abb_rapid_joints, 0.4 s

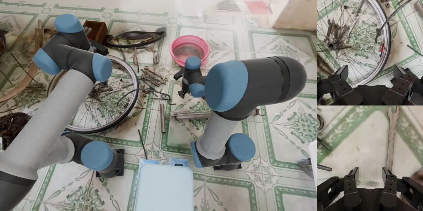R joints -176 -79 135 -145 -90 -34, 391 -144 32, 0 0 -100, 61 -79 0, 45. L joints -203 -116 117 -90 -90 18, 331 312 311, -2 1 -100, -66 -75 0, 85. Camera -154 41 942, 46 -1 -89, -5 -100 -2
T_ROB_R: MoveAbsJ [-175.8,-79.2,134.6,-145.2,-90.0,-33.8], vmax, fine, tool0;
T_ROB_R: g_MoveTo 44.6;
T_ROB_L: MoveAbsJ [-203.3,-116.0,116.8,-89.8,-89.7,18.5], vmax, fine, tool0;
T_ROB_L: g_MoveTo 84.9;

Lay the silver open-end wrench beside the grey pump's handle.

T_ROB_R: MoveAbsJ [-176.2,-76.9,131.4,-144.5,-90.1,-34.2], vmax, fine, tool0;
T_ROB_R: g_MoveTo 44.9;
